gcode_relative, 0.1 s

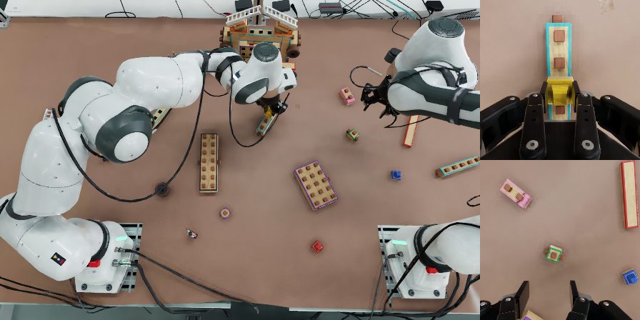R 411 -368 205, 0 -1 -100, -50 -86 1, 51. L 487 -46 60, 3 -13 -99, -51 -86 9, 31. Camera -49 58 1044, 33 1 -95, 1 -100 -1

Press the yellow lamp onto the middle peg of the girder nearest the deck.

T1 G91 G1 X0.0 Y0.0 Z0.0 A0.0 B0.0 C0.0 S51.0
T2 G91 G1 X-0.1 Y0.2 Z0.4 A0.0 B0.0 C0.0 S0.0
